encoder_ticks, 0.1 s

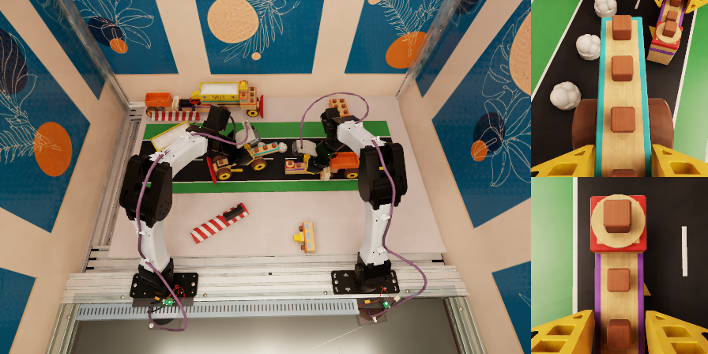R joints 10 121 92 -55 -28 -79, 401 -158 46, -1 48 -88, 100 0 -1, 31. L joints -22 113 85 -30 32 41, 412 47 106, 21 -65 -73, -95 -30 -1, 31. Camera -166 -1 943, 50 -1 -87, -1 -100 0
2161,3426,3093,1419,1728,1155,31,1797,3334,3013,1705,2409,2520,31

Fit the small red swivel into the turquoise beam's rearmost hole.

2155,3425,3106,1398,1704,1144,0,1794,3386,3178,1497,2471,2671,0
